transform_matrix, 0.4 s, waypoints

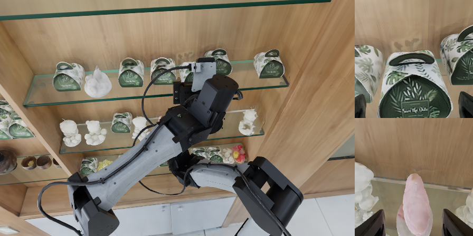R 389 -8 63, 94 16 -30, 17 -98 2, 53. L 371 -103 308, 98 1 -20, 1 -100 -2, 87. Camera -118 1 761, 62 -7 -78, -11 -99 0
right matrix: 0.296 0.172 0.940 0.389 0.072 -0.985 0.157 -0.008 0.953 0.021 -0.304 0.063; gripper: 0.053
left matrix: 0.203 0.005 0.979 0.371 -0.023 -1.000 0.010 -0.103 0.979 -0.025 -0.202 0.308; gripper: 0.087

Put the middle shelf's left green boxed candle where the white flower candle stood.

right matrix: 0.277 0.058 0.959 0.336 0.052 -0.998 0.045 0.001 0.960 0.037 -0.279 0.076; gripper: 0.087
left matrix: 0.303 0.026 0.953 0.335 -0.037 -0.999 0.039 -0.069 0.952 -0.047 -0.301 0.305; gripper: 0.093
